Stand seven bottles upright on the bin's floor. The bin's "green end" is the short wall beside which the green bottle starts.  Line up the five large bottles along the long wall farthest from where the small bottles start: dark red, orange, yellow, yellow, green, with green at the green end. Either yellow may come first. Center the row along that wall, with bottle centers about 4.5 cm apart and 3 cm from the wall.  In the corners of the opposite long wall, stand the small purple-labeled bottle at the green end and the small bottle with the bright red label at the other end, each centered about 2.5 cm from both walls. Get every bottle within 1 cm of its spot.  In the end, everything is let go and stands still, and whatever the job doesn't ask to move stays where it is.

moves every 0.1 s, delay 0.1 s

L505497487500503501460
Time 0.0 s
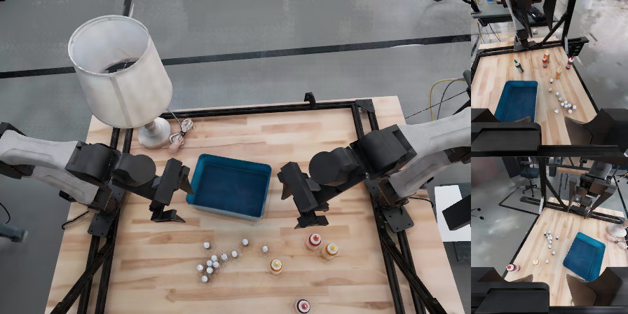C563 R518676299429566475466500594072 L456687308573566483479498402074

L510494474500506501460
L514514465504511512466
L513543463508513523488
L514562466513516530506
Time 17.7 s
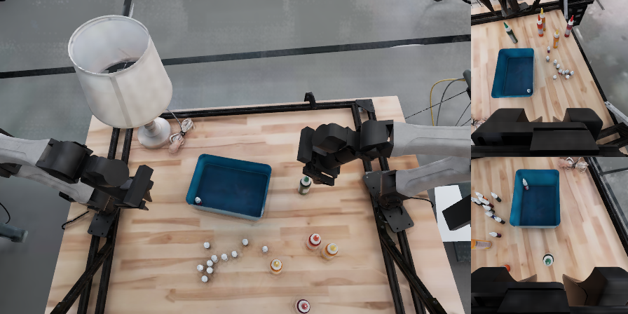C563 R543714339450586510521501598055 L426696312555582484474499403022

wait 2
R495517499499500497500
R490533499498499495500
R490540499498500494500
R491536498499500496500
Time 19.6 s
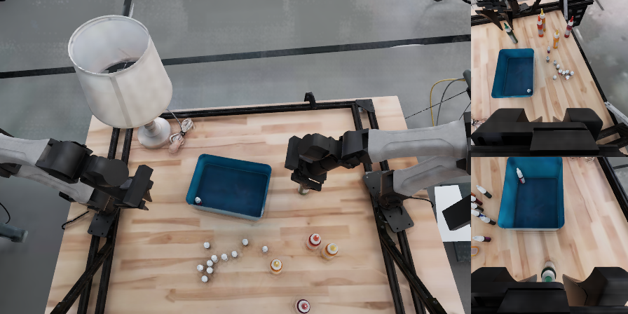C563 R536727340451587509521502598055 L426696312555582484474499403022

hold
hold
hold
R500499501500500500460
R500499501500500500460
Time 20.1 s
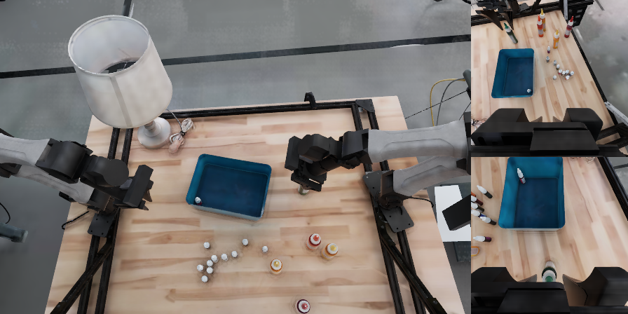C563 R536727340451587509521502598047 L426696312555582484474499403022

R500499501500500500460
R500499501500500500480
R500499501500500500482
R500499501500500500482
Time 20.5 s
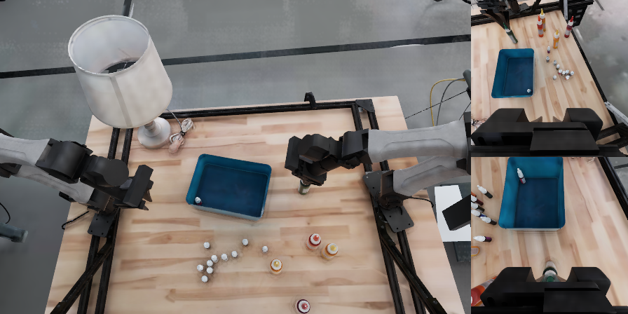C563 R536727340451587509521502598018 L426696312555582484474499403022

R500499501500500500482
R483477503501500505490
R466456505502500510490
R454437507502500509490
R451429507502500507490
R451440506501499503490
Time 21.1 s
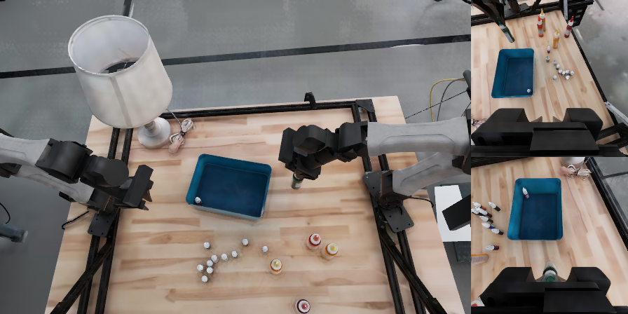C563 R528715341447585509521502598018 L426696312555582484474499403022

R449450506
R444469506500499500490
R441482506500498499490
R444496506
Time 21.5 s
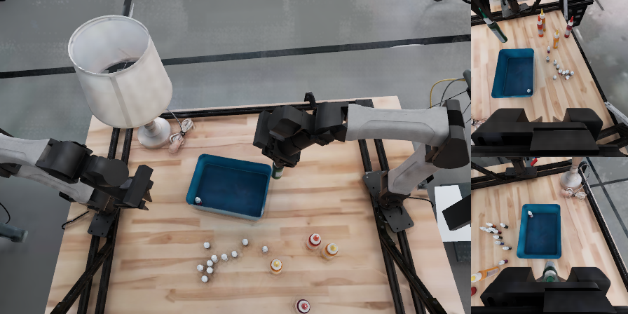C563 R512701344447585509520502598018 L426696312555582484474499403022

R450504506
R473517504500499498490
R491527503500499496490
R497520502
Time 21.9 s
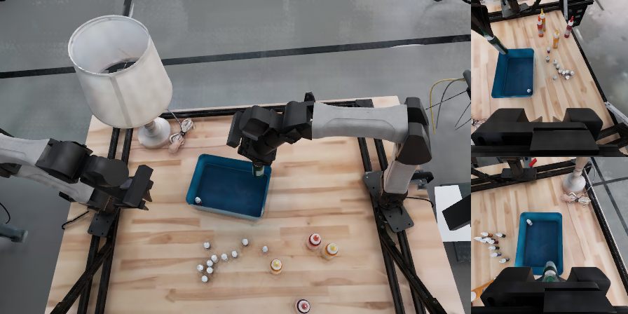C563 R499704346450586508520502598018 L426696312555582484474499403022

R499515501501499498490
R498510501
R499508501
R500508501
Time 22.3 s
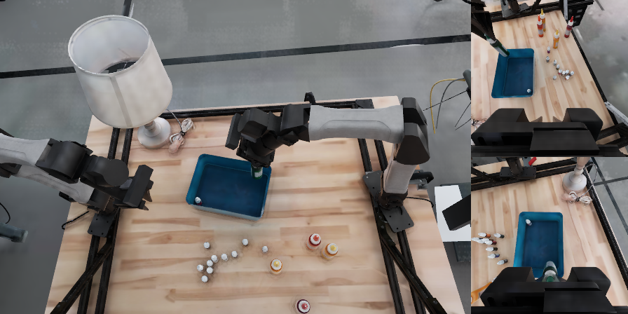C563 R498707346450586508520502598018 L426696312555582484474499403022

R500508501
R500508501
R501507501
R500505501
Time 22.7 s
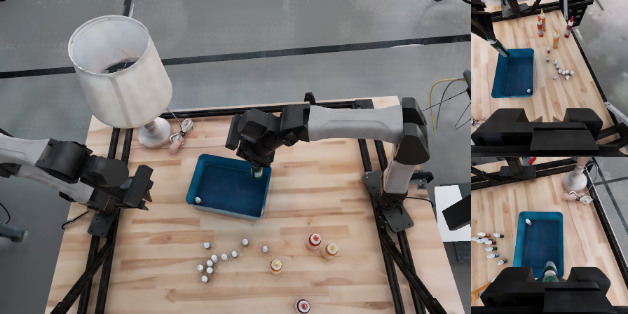C563 R498708346450586508519502598018 L426696312555582484474499403022

R500503500
hold
hold
hold
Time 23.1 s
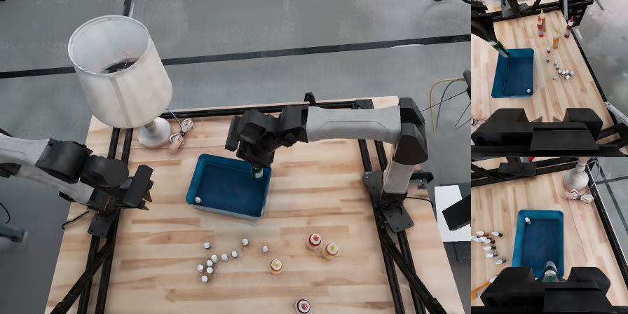C563 R498709346451587508519502598018 L426696312555582484474499403022

R503507501
R505514503499501499490
R509523504
R507526506499502499490
R506527508
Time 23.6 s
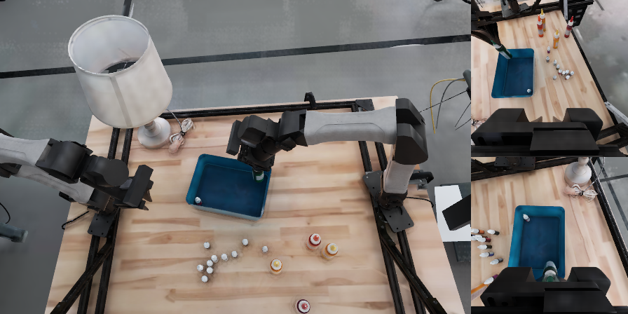C563 R499715346452587508518502598018 L426696312555582484474499403022

R505526510500503499490
R504522510500503500490
R503519509
R502513508500503500490
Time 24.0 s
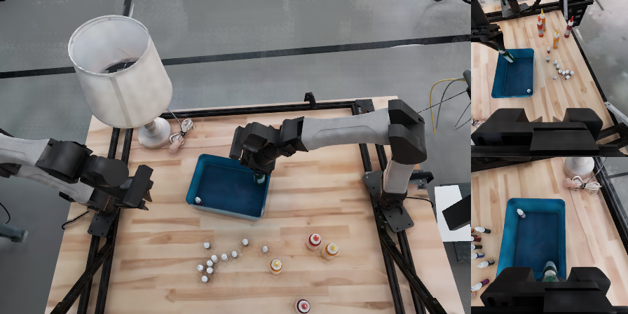C563 R500724347452587508519501598018 L426696312555582484474499403022

R500509509
R500504507
R501502507
R502500506
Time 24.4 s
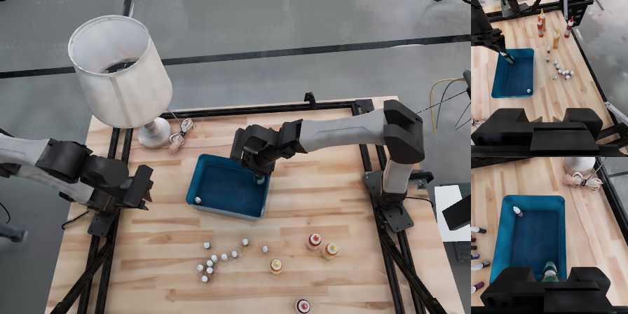C563 R500727348451587509520501598018 L426696312555582484474499403022

R502500506
R502500506
R502500506
R501500505
R501500503
hold
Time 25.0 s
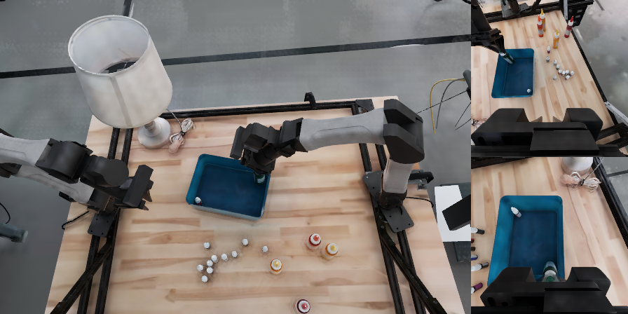C563 R500727349451587509521502598018 L426696312555582484474499403022

hold
hold
R500500500500500501532
R500500500500500501532
R501500500500500500529
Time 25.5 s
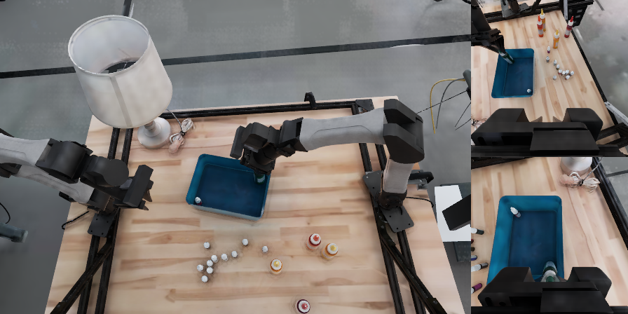C563 R500727350451587509521501598031 L426696312555582484474499403022

R501500500499500500508
hold
hold
hold
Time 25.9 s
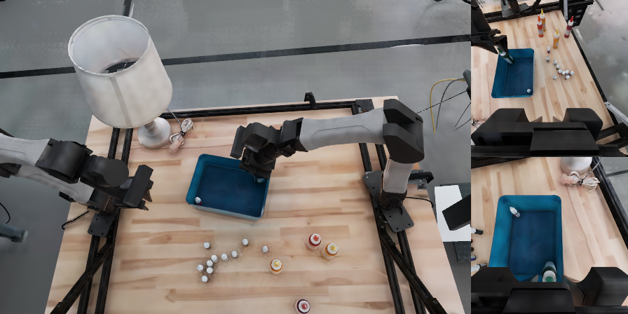C563 R500727350451587510522501598050 L426696312555582484474499403022

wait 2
R494469500502500507500
R487439502503500514500
R496427495503499513500
R501421489502498513500
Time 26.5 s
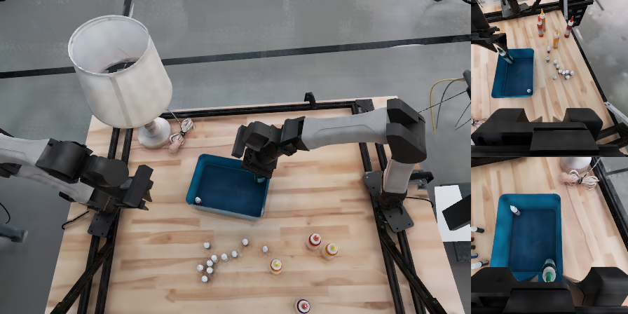C563 R501724350451587510522501598050 L426696312555582484474499403022

R514441464501493507500
R522464441500488502500
R521478420500482501500
R522485414500480501500
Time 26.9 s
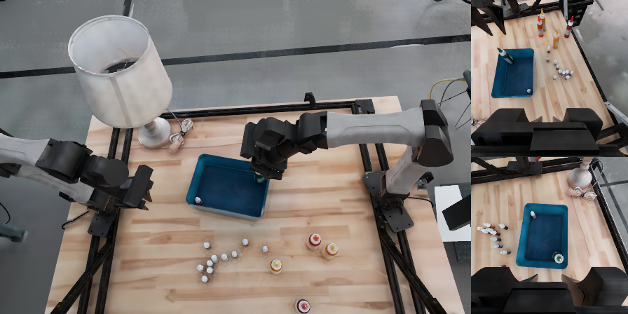C563 R507708337447585505512502599050 L426696312555582484474499403022

R523491416500480500500
R522494417501480501500
R516497416501480501500
R511498415501481501500
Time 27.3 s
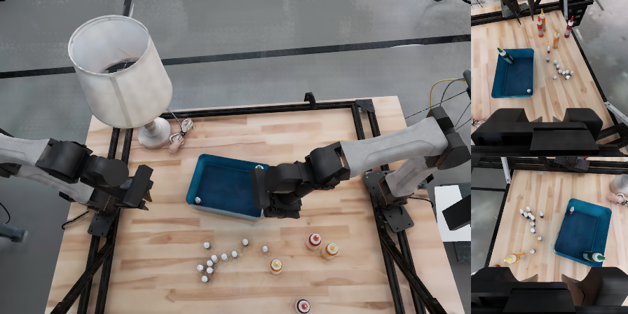C563 R514707307449586490485503599050 L426696312555582484474499403022

R506501425500486501500
R501503434500490502500
R498512459501497501500
R495519477502501500500
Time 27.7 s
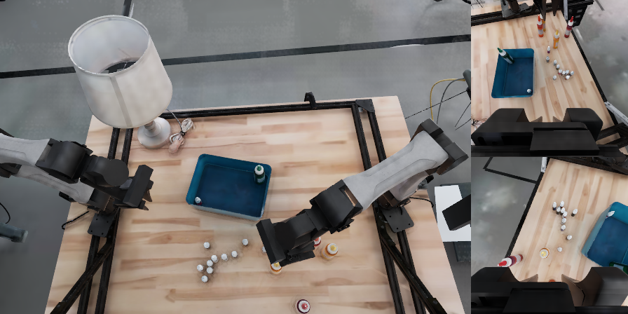C563 R519711283455587481466503594050 L426696312555582484474499403022

R492513490502503501500
R493507495501503502500
R495502497
R497502497
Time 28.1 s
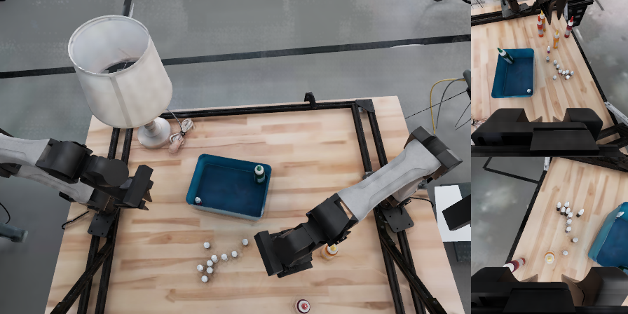C563 R518714280454587481467503594050 L426696312555582484474499403022

R499502498
R499502498
R499502498
R499502498
R500502498
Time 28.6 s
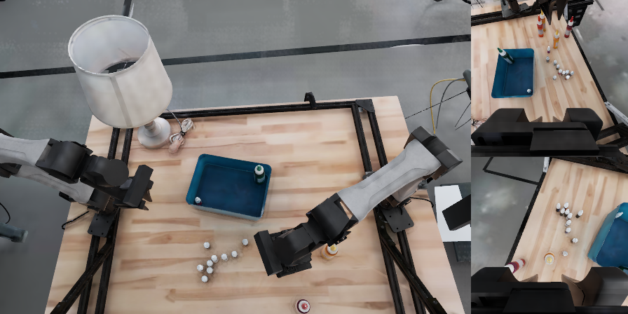C563 R517714279454587482468503595050 L426696312555582484474499403022

R500503498
R501503498
R501502499
hold
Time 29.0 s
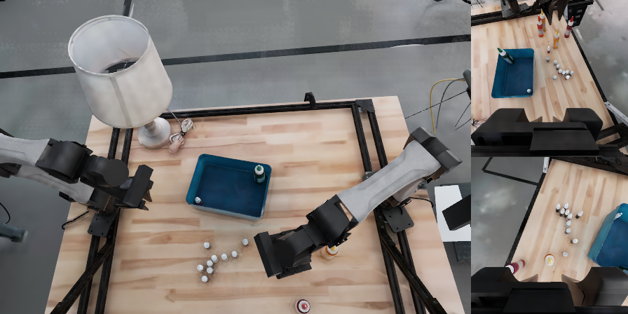C563 R517714279453587482468502595050 L426696312555582484474499403022

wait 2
R494516498501500499500
R488531497503500498500
R486539497503500497500
R489537499503500498500
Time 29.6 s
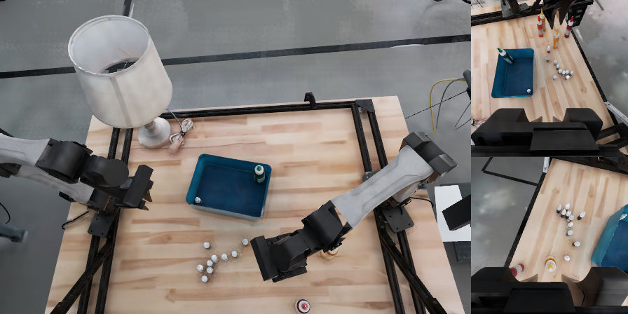C563 R514720277453587483468502595050 L426696312555582484474499403022

R491518499
R492504500500499502500
R493497500
R495496501
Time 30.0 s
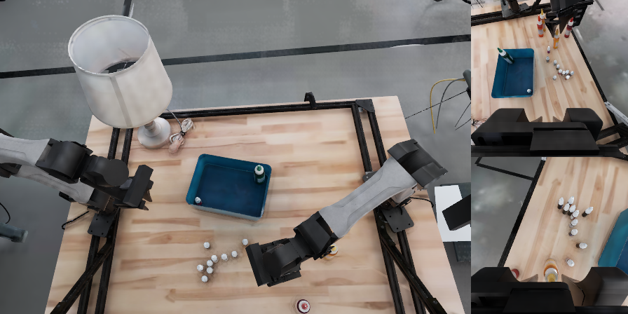C563 R512728276454587484468501595050 L426696312555582484474499403022

R497497502
R497497502
R497497502
R497497502
R497497501
R498497501
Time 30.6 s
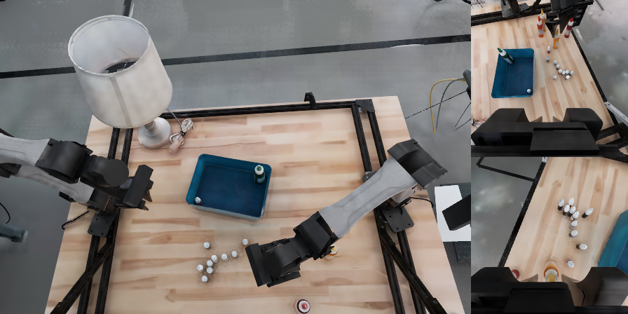C563 R512727276454587484468500595050 L426696312555582484474499403022

R498497500
R498497500
R498497500
R498498500
